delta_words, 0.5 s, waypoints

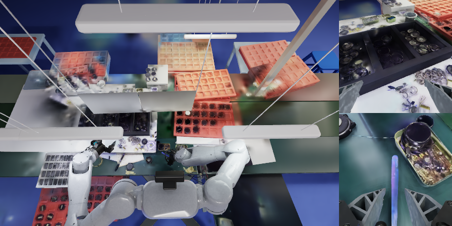R 3 1300 300, -43 87 25, 49 0 87, 25. L -388 1110 359, 31 58 75, 93 -1 -38, 83. Camera 1315, 1 89 45, 100 -1 0

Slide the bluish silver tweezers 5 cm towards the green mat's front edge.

R down 5 near 1 tipaway 0 close 25
